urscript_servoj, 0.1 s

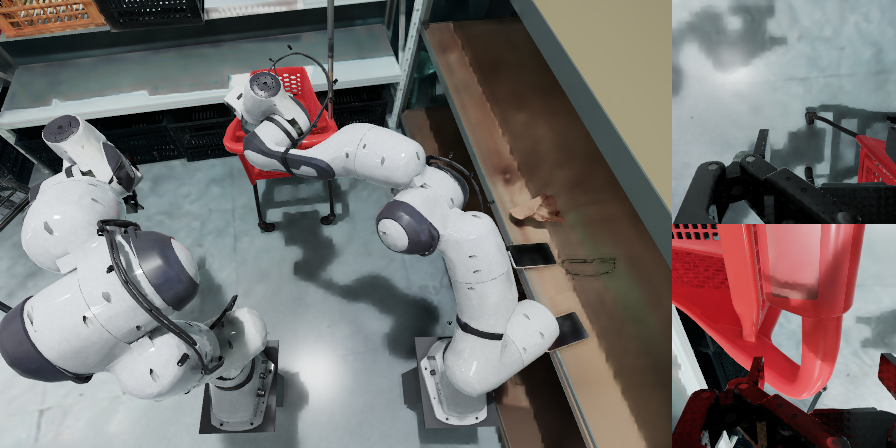R joints 29 47 21 -66 -19 137 -49, 635 285 765, 31 30 -90, -93 -9 -35, 88. L joints 26 -11 6 -139 -2 140 114, 440 571 779, 20 8 -98, 97 12 21, 88. Camera -107 45 1639, 46 -2 -89, -2 -100 1
servoj([0.5084, 0.8200, 0.3593, -1.1593, -0.3372, 2.3834, -0.8545]) # right
rq_move(0) # right
servoj([0.4496, -0.1883, 0.1130, -2.4236, -0.0316, 2.4362, 1.9925]) # left
rq_move(0) # left

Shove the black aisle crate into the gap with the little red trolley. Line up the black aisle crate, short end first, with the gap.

servoj([0.4787, 0.6784, 0.3798, -1.3209, -0.3204, 2.3943, -0.8318]) # right
